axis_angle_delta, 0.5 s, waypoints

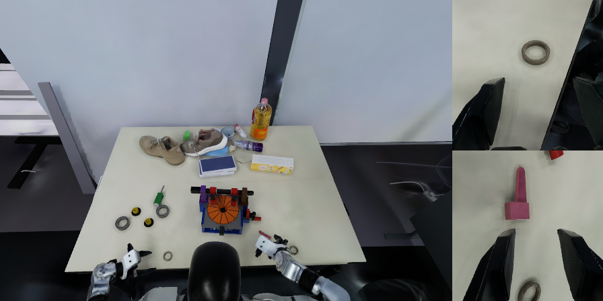R 270 -215 49, 69 8 -72, 69 -39 61, 35. L 157 255 37, 45 -74 -49, -86 -51 -1, 59. Camera -84 -17 987, 66 2 -75, 7 -100 3

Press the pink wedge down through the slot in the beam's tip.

right position: 0.6 -0.8 -0.8; rotation: 0.68 0.72 0.17 29.5; gripper: 4.3
left position: 0.0 0.0 0.0; rotation: -0.21 0.14 -0.97 0.1; gripper: 5.7
